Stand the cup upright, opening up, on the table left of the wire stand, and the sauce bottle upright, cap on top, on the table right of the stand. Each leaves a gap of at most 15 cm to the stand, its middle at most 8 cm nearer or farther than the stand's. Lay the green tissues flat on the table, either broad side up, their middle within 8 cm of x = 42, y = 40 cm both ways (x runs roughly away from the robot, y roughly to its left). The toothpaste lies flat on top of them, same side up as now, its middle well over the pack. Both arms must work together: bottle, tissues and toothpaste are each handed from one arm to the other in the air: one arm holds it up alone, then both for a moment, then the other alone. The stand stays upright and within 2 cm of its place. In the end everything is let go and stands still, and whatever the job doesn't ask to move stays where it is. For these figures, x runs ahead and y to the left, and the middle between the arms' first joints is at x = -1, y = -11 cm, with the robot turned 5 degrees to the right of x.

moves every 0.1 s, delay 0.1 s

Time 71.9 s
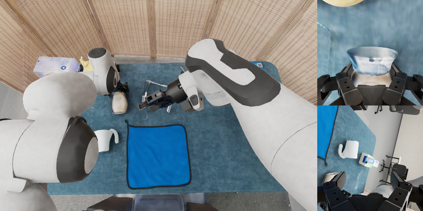C568 R485647304417547472458412476080e556555220 L442715347502600492599500516067e443580258

R500499500 L510460487502502496490
R498500499 L510454488503502496490
R498500499 L513448485505503494490
L514446481506503493490
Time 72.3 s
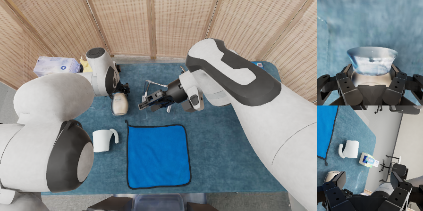C568 R485647304417547472458412476080e556555220 L445709344505600493599496514067e442575254

L516446477507504492490
L511456481505503494490
L511456480505503493490
L512455480506503493490
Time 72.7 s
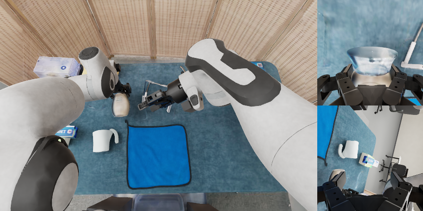C568 R485647304417547472458412476080e556555220 L450698339512599498599488511067e441566245

L514451479507504492490
L510459483506503494490
L511456482506503493490
L513454481506503493490
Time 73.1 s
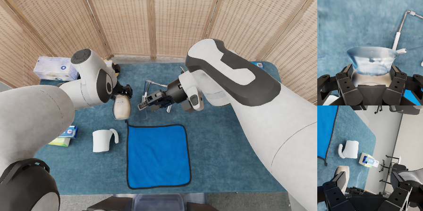C568 R485647304417547472458412476080e556555220 L454689333519598502598481507067e439560235

L515450480507503492490
L511458485506502494490
L512456484506503493490
L513455482507503493490
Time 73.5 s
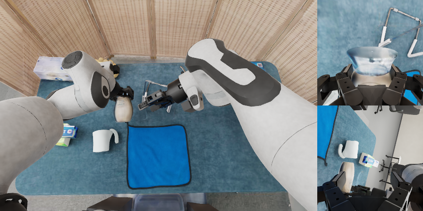C568 R485647304417547472458412476080e556555220 L459680327525597506597474503067e438555225

L515451480507504492490
L511458484506503493490
L511458484506503493490
L511460485505503494490
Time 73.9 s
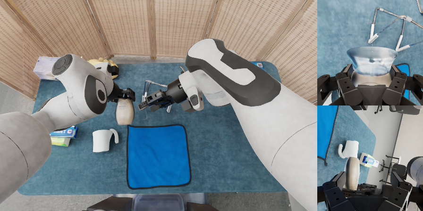C568 R485647304417547472458412476080e556555220 L463671322532594511595468498067e436551216

L512461485504503494490
L512463487504503494490
L511466488503503494490
L509471490502502495490
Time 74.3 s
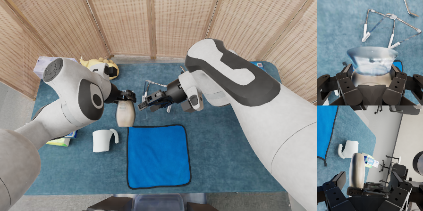C568 R485647304417547472458412476080e556555220 L465664318536592515593464495067e435549208

L509473492501502496490
L509475493501502496490
L510475494501502496490
L510475495501502496490
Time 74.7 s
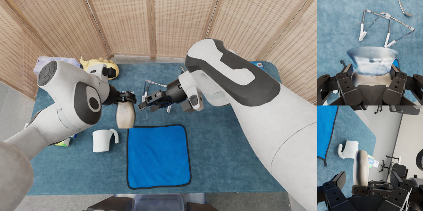C568 R485647304417547472458412476080e556555220 L466662317538591516593463494067e435549204

L511475495501503496490
L511475495501503496490
L510478496500502496490
L508480497500502496490
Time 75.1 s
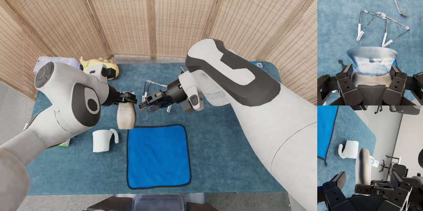C568 R485647304417547472458412476080e556555220 L467660315539591517592462493067e434548202

L507482498500502497490
L507483499500502497490
L507483500500501497490
L507483500
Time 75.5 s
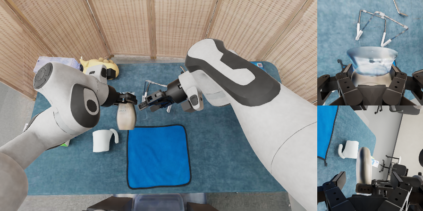C568 R485647304417547472458412476080e556555220 L468659315540590516592461492067e434548200

L506484501
L504488502
L502493503
L500498503
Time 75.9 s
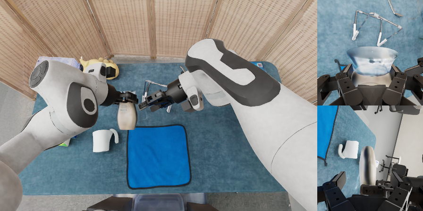C568 R485647304417547472458412476080e556555220 L469655314542589517591459491067e434548198

L499501503
L500503502
L500503502
L501503502
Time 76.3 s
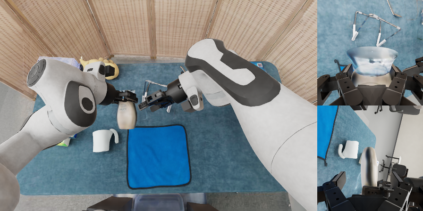C568 R485647304417547472458412476080e556555220 L469655314542589516591459491067e434548198

L501503502
L500502502
L500501502
hold
hold
